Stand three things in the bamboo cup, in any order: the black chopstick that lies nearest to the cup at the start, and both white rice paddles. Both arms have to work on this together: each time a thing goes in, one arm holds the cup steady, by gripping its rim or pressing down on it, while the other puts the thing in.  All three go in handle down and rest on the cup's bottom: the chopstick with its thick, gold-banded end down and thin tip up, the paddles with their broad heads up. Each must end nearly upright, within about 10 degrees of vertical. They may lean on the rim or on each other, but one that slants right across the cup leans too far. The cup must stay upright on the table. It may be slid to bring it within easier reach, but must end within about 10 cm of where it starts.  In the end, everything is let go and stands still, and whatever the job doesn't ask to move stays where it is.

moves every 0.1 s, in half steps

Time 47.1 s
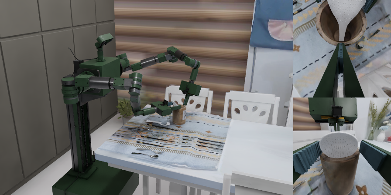C520 R549679700589496545545499411069e481621610 L564684711473594478439501579000e546605799

R501500502500500500474
R500500500500500500488
R500500500500500500488
R500500500500500500488
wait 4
R511488507492496512490
R520478514483492523490
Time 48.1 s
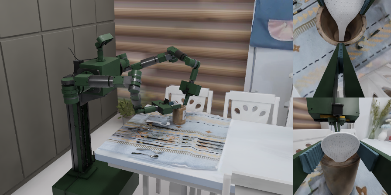C520 R551678702589504546546499411062e480616611 L564684711473594478439501579000e546605799

R519480512484492521490
R514486510488492513490
R514494508490494512490
R513494506491494510490
R511494507493494509490
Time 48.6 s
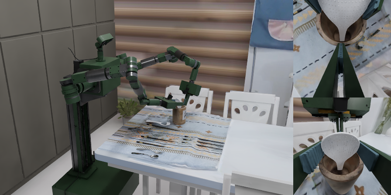C520 R554677704583521551553497415062e477600613 L564684711473594478439501579000e546605799

R508496505493496509490
R508498505493496509490
R508498505495496508490
R508498504496496506490
R506498504496498506490
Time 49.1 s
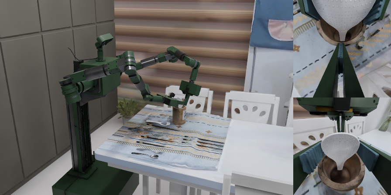C520 R556676706579530553556497417062e475593615 L564684711473594478439501579000e546605799

R505500502496498506490
R505498502497498503490
R505500502497498503490
R504500505496496506490
R503498503496498506490
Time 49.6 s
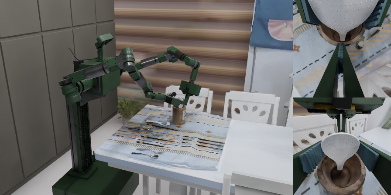C520 R558676707577536553558497419062e473589618 L564684711473594478439501579000e546605799

R503498503497498503490
R506500504497498503490
R505500502496498506490
R503498503496496506490
R505498502e498496501
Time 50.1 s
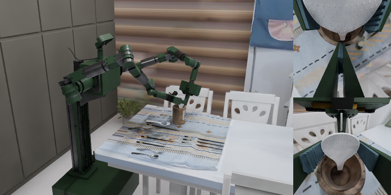C520 R559676707574541554560497420062e472585621 L564684711473594478439501579000e546605799

R505500502497498503490e499496503
R503502503498498505490
hold
hold
hold
